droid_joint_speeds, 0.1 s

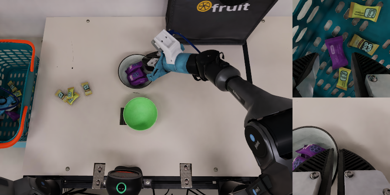R joints 16 114 -66 80 31 -95, 429 -23 202, 39 65 -65, 76 -63 -18, 7. L joints 43 122 -58 -5 20 13, 270 538 46, 15 12 -98, 60 -80 -1, 48. Camera 109 -25 847, 27 1 -96, 0 -100 -1

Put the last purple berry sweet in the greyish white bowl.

[0.00, 0.00, 0.00, 0.00, 0.00, 0.00, 1.00, 0.00, 0.24, -0.03, -0.11, -0.21, 0.11, 0.48]
